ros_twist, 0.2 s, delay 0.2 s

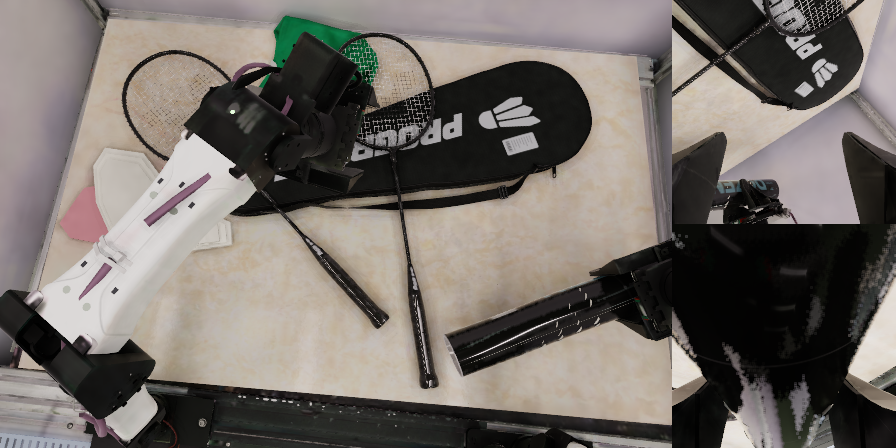R 259 -387 121, 16 0 -99, -89 -44 -14, 62. L 422 16 223, 46 -25 -85, 85 -14 50, 87. Camera 154 23 771, 25 2 -97, 10 -99 0

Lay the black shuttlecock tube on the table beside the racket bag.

right_twist: {linear: {x: -0.001, y: 0.001, z: -0.153}, angular: {x: 0.00, y: 0.02, z: 0.01}}
right_gripper: {position: 0.022}
left_twist: {linear: {x: 0.000, y: 0.000, z: 0.000}, angular: {x: 0.00, y: 0.00, z: 0.00}}
left_gripper: {position: 0.087}
